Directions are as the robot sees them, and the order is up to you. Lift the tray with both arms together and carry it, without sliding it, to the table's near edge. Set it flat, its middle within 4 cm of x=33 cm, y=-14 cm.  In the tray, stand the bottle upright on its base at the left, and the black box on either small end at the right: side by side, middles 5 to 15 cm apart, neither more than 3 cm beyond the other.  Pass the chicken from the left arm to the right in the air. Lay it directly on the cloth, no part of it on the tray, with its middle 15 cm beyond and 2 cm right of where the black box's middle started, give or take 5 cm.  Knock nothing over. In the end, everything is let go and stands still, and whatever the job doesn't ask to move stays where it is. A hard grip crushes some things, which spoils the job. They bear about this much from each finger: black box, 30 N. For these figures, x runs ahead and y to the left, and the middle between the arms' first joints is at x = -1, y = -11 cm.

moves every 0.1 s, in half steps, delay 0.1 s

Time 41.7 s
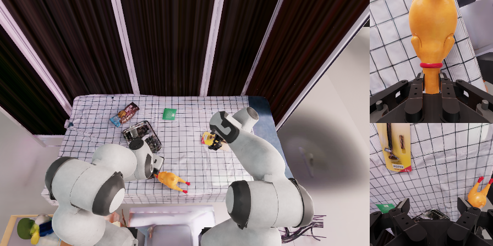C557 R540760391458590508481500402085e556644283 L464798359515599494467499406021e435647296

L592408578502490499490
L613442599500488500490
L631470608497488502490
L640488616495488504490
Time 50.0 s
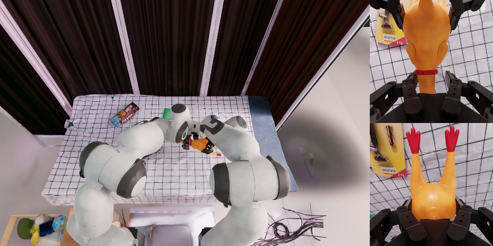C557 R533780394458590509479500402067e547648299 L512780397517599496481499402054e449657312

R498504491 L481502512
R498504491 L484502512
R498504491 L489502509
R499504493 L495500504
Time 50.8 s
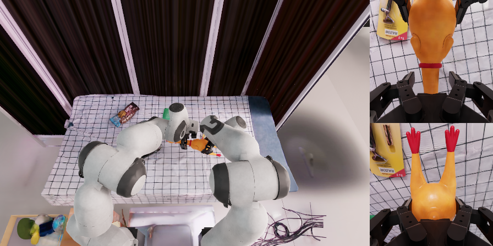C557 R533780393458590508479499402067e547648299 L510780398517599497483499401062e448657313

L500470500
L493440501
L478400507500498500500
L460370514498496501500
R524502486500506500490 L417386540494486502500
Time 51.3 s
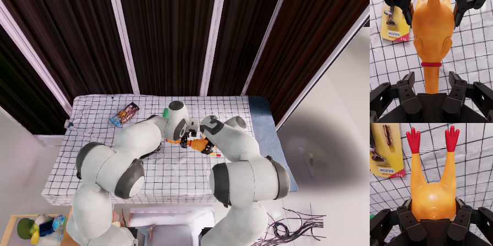C557 R533780393458590508479499402067e547648299 L509774399517598497483500401062e446656311

R547504473500512500490 L380418561490476503500
R587508449500524497490 L352458581485470507500
R618508433502532496490 L344488590482466506500
R638506420503538498490 L349504593482466506500
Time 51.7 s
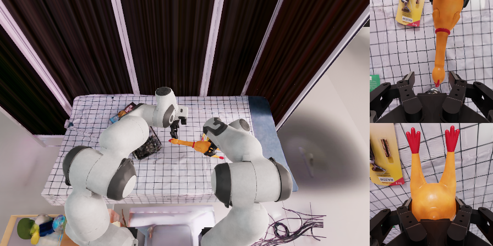C557 R540782390459591510473498404067e549647298 L492762407517598495494496400062e441653309

R644504412503540498490 L360514597482466506500
R643506410506538498490 L367522599481466505500
R637508412506536498490 L369526603479466506500
R619528424506530498490 L369532605481464508500
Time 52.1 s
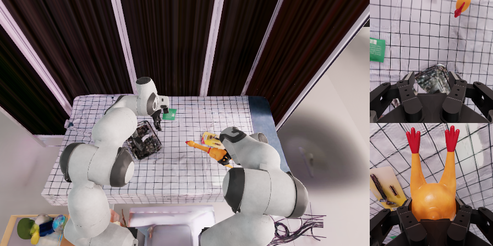C557 R561785378462591517453497412067e556646291 L468763420515598490511488401062e437657317

R602546435505526496490 L370538607481464508500
R566572461505516496490 L372544609482464509500
R541594481503508495490 L372550609482464509500
R526594495501502492490 L372552609482464509500
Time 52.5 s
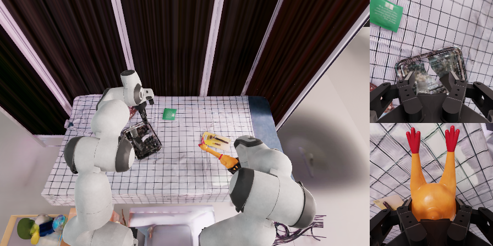C557 R574790368462589526441498419067e558646289 L446769433514598484528481406062e433667329

R522588503497498490490 L374554609482464509500
R519568511497496490490 L395546596485470510500
R515550516498496491490 L416538584488474507500
R512532516501496494490 L455524559492484506500
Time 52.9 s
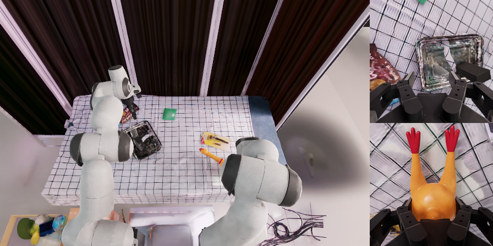C557 R575800366465590525440499420067e555649301 L427776445514597479543475413062e428681342

R513520513 L484510541495490504500
R511512511 L501500524497494505500
R510510510 L507494515498494504500
R509508511 L505492509497494502500
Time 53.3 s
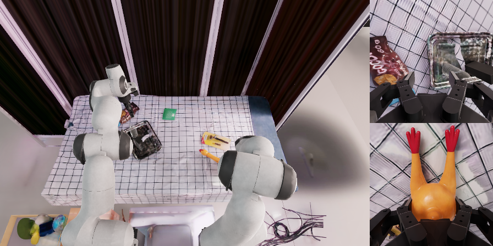C557 R576802367466591525440499420067e554650305 L422779450514597478546474415062e425691348

R510508510 L502494506497496502500
R509508508 L501496504
R507508505 L498500504
R504506502 L497502502
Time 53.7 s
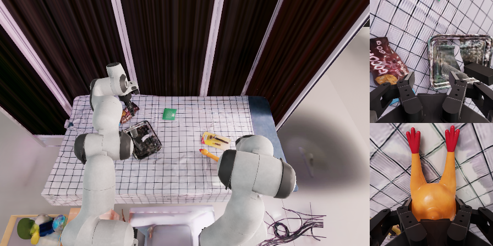C557 R576803368466591525441500419067e553651306 L423778451514596477548474416062e425692348

R503504500 L497502500
hold
hold
hold
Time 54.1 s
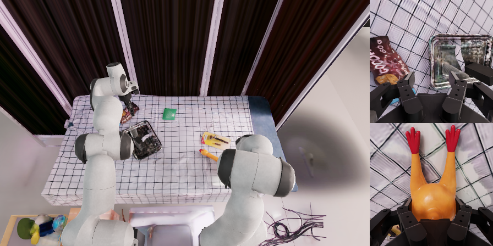C557 R576803368466590525441500419067e553651307 L423778452513596477548474416062e425693349

hold
hold
R503500500499500498514 L500498497500500500466
R502500499499500498513 L500498497500500500466
R502500499499500498513 L500498497500500500470
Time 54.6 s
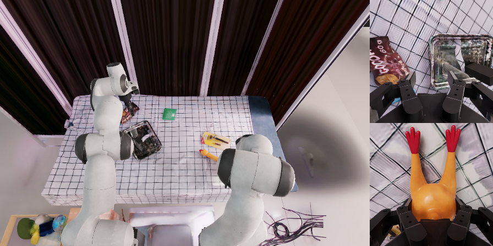C557 R577804368466591525441501419070e553651308 L423778452513597477548474416053e425693349

R500498497500500500508 L500498497500500500480
L500498497500500500489
R498498497
R498496497
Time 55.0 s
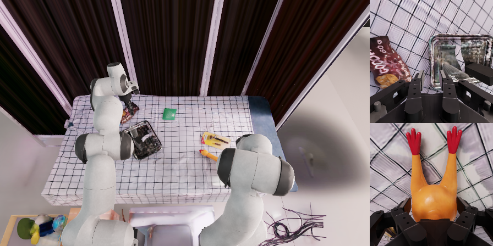C557 R577804368466591525441501419080e553651308 L423778452513597477548474416028e425693349

R498496497
R498496497
R498496497
R498498497
R498498497
R498496497
R507470489
R518442484
R527406476
R527380473503502500500
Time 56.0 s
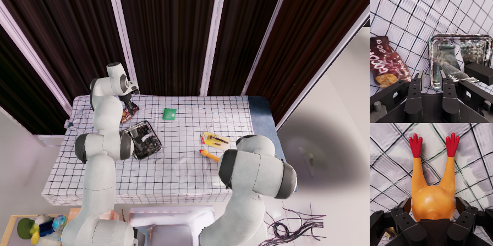C557 R579801367467591523443500418080e555650303 L423778451513596477548474416028e425693349

R470388488509492498500
R410406502513482494500
R353440517515472493500
R323470524513464487500
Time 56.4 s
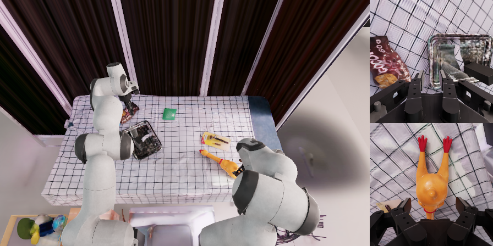C557 R577787366467591523449503414080e560645284 L423778451513596477548473416028e425693349

R316492528510460484500
R318504531509460483500
R322508533510462484500
R328510536510462484500
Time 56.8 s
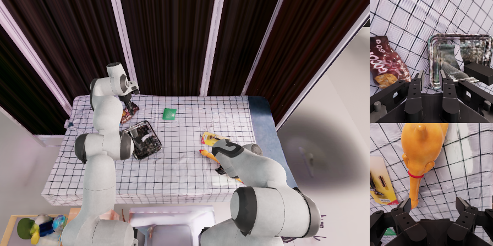C557 R550784370467592522470512405080e558644279 L423778451513596477548473416028e425693349

R332514538509460483500
R335516543509458483500
R335518549509458483500
R333520553509458483500
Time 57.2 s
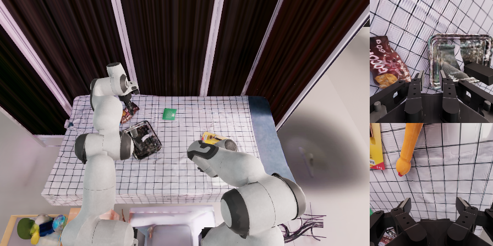C557 R524783373468593520493519402080e551644284 L423778451513596477548474416028e425693349

R328522553509458483500
R327524555509458483500
R325524556506458482500
R324526554506460482500
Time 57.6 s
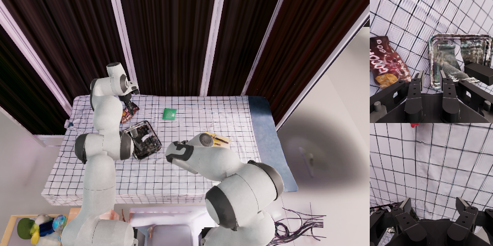C557 R499783379470594518518524405080e541646291 L423778451513597477548474416028e426693349

R326526553508462484500 L503528495
R327528549506462485500 L506554488
R353528542504470489500 L509572483
R377528538503476490500 L511580479
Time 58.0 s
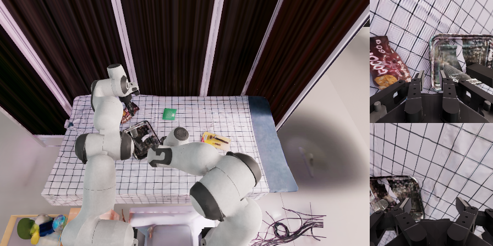C557 R474783385473595517541527413080e530650298 L423782451513597478549474416028e426693349

R423526528499486493500 L510556484
R455522517496494495500 L508532491
R477520510 L504512499
R485516504 L502502503
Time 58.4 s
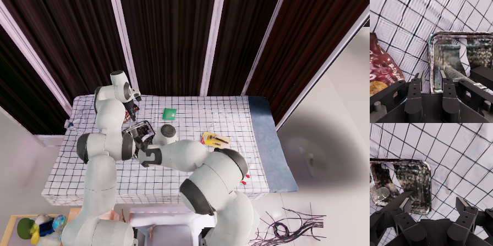C557 R464784388474595517549528417080e524654302 L424790448512597477549474417028e427693348

R487514503 L502500503
R488514501
R490512503
R492510503
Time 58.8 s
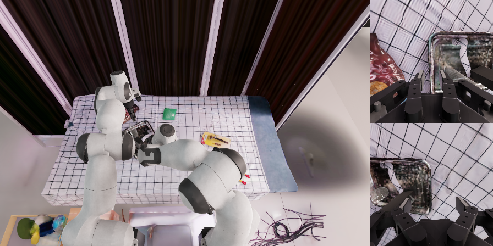C557 R463785388474595515549527417080e523654303 L424790448512597477549474417028e427693348

R494506502
R496502501
hold
hold
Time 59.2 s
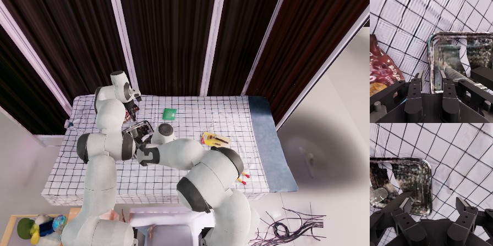C557 R462787389475596515549526416080e522655304 L425790448512597477548474416028e427693348

R503496498
R503498498
R503498498
R503498498
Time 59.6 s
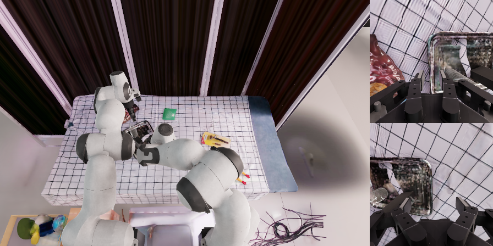C557 R462787389475596515549526416080e521655304 L425790448513596477548474416028e427693349

R502498496
R502498496
R502498496
R502498496
R492512506500500500460 L500516497
R484526515500500500460 L503532495
R479542519500500500460 L505548491
R475554523500500500460 L506560485
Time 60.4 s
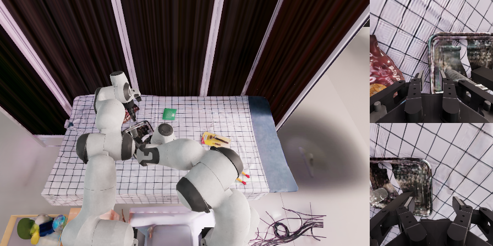C557 R462787389475596515549525416064e521656305 L425791448513597478548474416028e427693349

R473562524501500502468 L506564485
R471564525501502502477 L506562485
R474562528504502502486 L506558488
R477562529505500503495 L506552488
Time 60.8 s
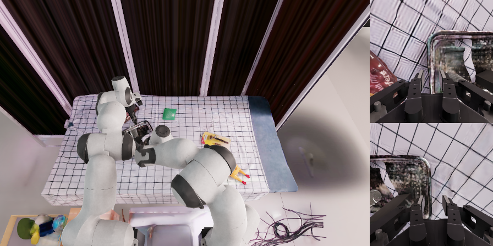C557 R459794389477596513549523416031e517659308 L426799446514596477548474416028e427694349

R478558530504500505500 L504538492
R479558529 L503526495
R484542528 L502516499
R487528526504500505500 L500510500
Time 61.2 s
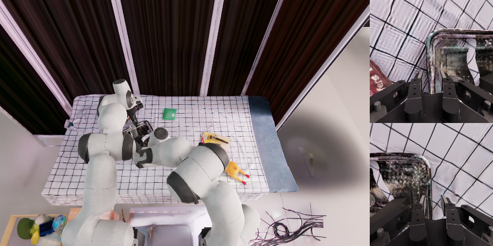C557 R457801391477596513549523416028e513664312 L426803445514596477548473417028e427695349

R489516521504500505500 L500510500
R489510519504500505500 L502510499
R491508517504500505500 L502510499
R493508513 L499508498
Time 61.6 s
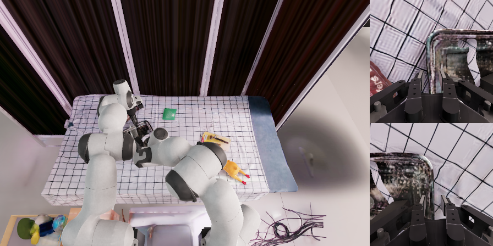C557 R456803392476596514549524416028e512666314 L427804445514596477548474416028e428695349

R497508510 L497504500
R498506504 L496500501
L496498501
L498496501
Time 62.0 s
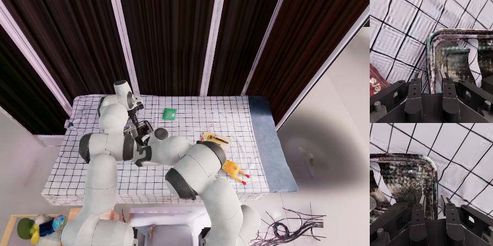C557 R456805394475596515549525416028e512667316 L427805445513596477548474416028e428696350

hold
hold
hold
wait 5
R502498499500500500472 L500498500500500500472
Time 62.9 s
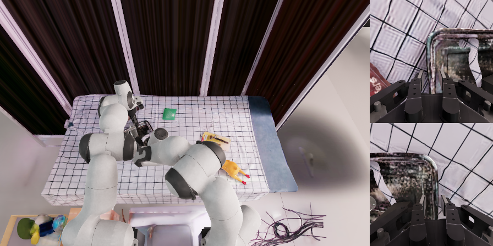C557 R455805394475596515549525416028e512667316 L426805445513597477548474416028e428696350

R502498499500500500472 L500498500500500500472
R502498499500500500475 L500498500500500500476
R502498499500500500483 L499498498500500500486
R503496500500502500490 L499500496498502501490
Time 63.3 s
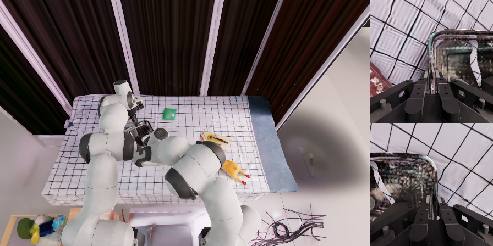C557 R455805393475596515549525417010e512667316 L427805446513597478548474416010e428696350

R503496500500502500490 L498500497498502501490
R503496500500502500490 L498500497498502501490
R503496500 L498500497
R503496500 L498500497
R503496500 L498500497
R503498500 L498500497
R503498500 L498500497
R503498500 L496500495
R503498500 L496500495
L496500495
L495500497
R502500503 L496500498
R504500505 L496500498
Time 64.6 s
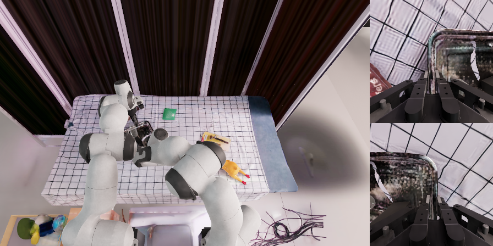C557 R455804393475596514549525416010e512666315 L427805445513597477548474416010e428695350

R504500505 L496500498
R504500505 L496500498
R505500503 L496500498
R505502503 L496500498
R505502503
R505502503
R501488502 L499488498
R500474500 L501474502
R505450496500498500490 L502452496500498500490
R511432491500494500490 L504432489500496500490
R537430476499484498490 L512430463500484500490
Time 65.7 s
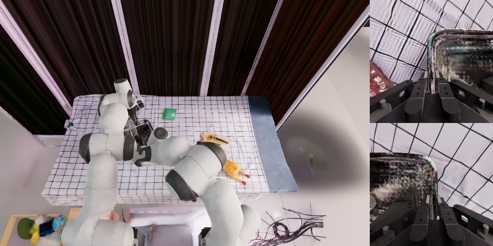C557 R455801394475596516548526416010e513665314 L427801446512597477547474416010e428694349

R560434463497474500490 L519434437500474500490
R586456445496464498490 L527456405500462500490
R606476437496456498490 L534476384500454500490
R615490433497452500490 L540488372502450499490
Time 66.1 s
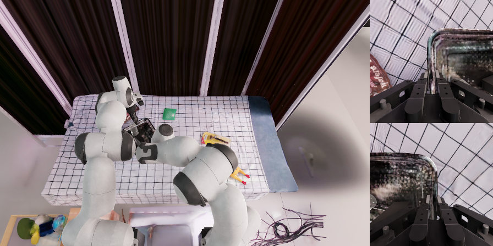C557 R462792391473595513556526422010e520658309 L429793440514596477555473421010e429685344

R614496431497450500490 L541494364503448500490
R611498433498450501490 L540492359504446499490
R605496436498450501490 L537490359506446501490
R600494439498450501490 L537486356506446501490
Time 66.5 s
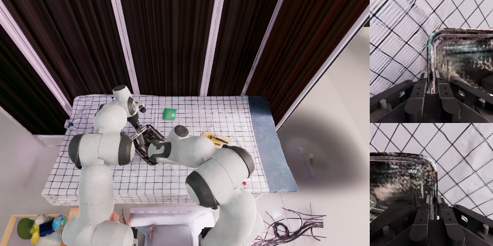C557 R479792383472596506572525435010e529653305 L436794424518596479570472434010e432671334

R597494442501450502490 L538486358507446502490
R593494447501450502490 L540484357508446501490
R592494448501450502490 L543484357508444501490
R589492451501450502490 L544484356507444499490
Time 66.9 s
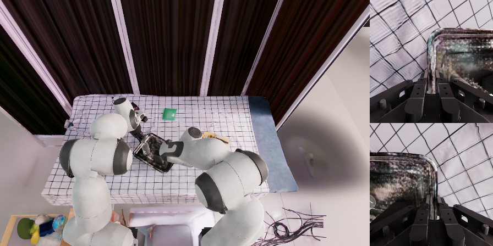C557 R494792375472596499585525453010e536650301 L443794406521596483583473451010e433660322

R587492455501450502490 L547484356507444499490
R585490459501448502490 L551484358507444499490
R584490462501448502490 L554484358507444499490
R578492464501448502490 L558486360508444501490
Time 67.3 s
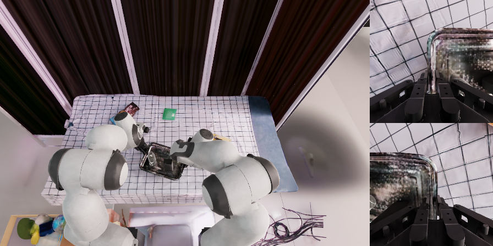C557 R507793368472596493593525473010e541647297 L450794386524596488592474471010e433652309

R575492466503450500490 L559488362508444501490
R563504471502454499490 L552500378508450501490
R550516476502460499490 L546512393507454499490
R529532488502470499490 L526530429507466499490
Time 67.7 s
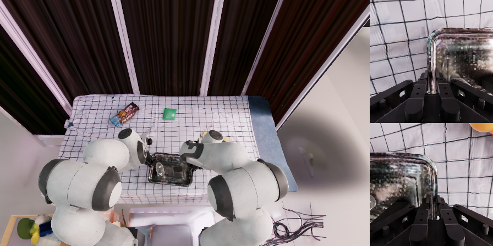C557 R518793362474596487596526493010e545646294 L460794368526596494596474491010e433647297

R512546499500480500490 L512542457506476501490
R501548507502486499490 L501540482507484502490
R494548515503490500490 L496538498505488503490
R492540519503492500490 L494534505507490505490
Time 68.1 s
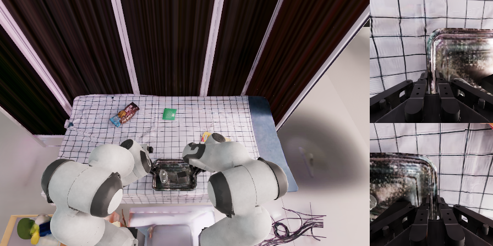C557 R522797359475595484597526500010e545647296 L463799360528596497596472499010e434647296

R492534522503494500490 L492528509507490505490
R491530525504494499490 L491526512507490505490
R490528523504494499490 L490524513507490505490
R490524523504494499490 L490520513507490505490
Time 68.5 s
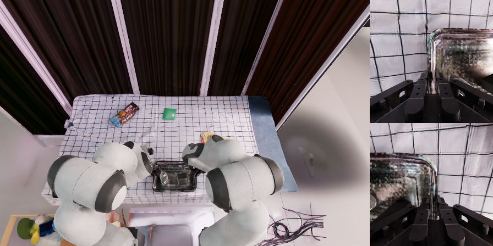C557 R522801359474595484597526500010e543648299 L463802360528596497596472499010e436648299

R490520523503494500490 L491516512507490505490
R490516523503494500490 L491512512507490505490
R490514523503494500490 L490508510507490505490
R490512523503494500490 L490508510507490505490
